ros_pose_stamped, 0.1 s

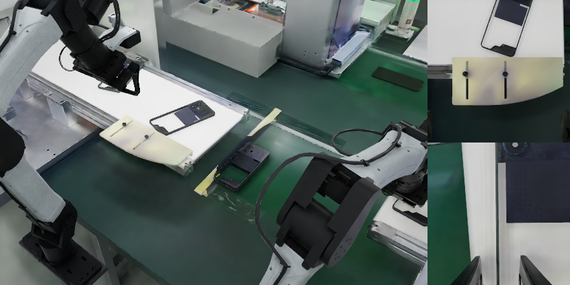R 500 -325 131, 44 -3 -90, -9 -100 -1, 30. L 273 270 300, 46 -1 -89, 0 -100 2, 98. Camera -214 -358 822, 59 44 -67, 60 -80 0
right_pose: {position: {x: 0.5003, y: -0.3252, z: 0.1310}, orientation: {x: 0.973, y: -0.046, z: 0.226, w: 0.007}}
right_gripper: {position: 0.0299}
left_pose: {position: {x: 0.2728, y: 0.2696, z: 0.3000}, orientation: {x: 0.972, y: 0.004, z: 0.234, w: 0.008}}
left_gripper: {position: 0.0981}

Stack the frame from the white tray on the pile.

right_pose: {position: {x: 0.5022, y: -0.3252, z: 0.1322}, orientation: {x: 0.972, y: -0.045, z: 0.231, w: 0.011}}
right_gripper: {position: 0.0000}
left_pose: {position: {x: 0.2728, y: 0.2696, z: 0.3001}, orientation: {x: 0.972, y: 0.004, z: 0.235, w: 0.008}}
left_gripper: {position: 0.0982}
